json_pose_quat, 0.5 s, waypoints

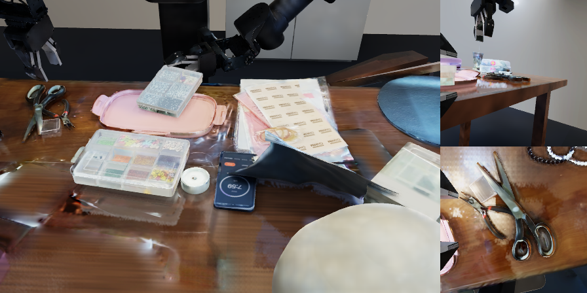R 280 -264 140, -20 7 -98, -93 32 21, 50. L 97 -16 35, 42 -91 -5, -11 1 -99, 40. Camera 1117 117 613, -77 0 -64, 0 100 0
{"right": {"position": [0.280, -0.264, 0.140], "rotation": [0.060, 0.578, -0.809, -0.085], "gripper": 0.050}, "left": {"position": [0.097, -0.016, 0.035], "rotation": [0.113, -0.190, 0.701, -0.678], "gripper": 0.040}}

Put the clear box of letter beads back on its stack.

{"right": {"position": [0.280, -0.264, 0.141]}, "left": {"position": [0.099, -0.017, 0.036], "rotation": [0.114, -0.190, 0.703, -0.675], "gripper": 0.000}}
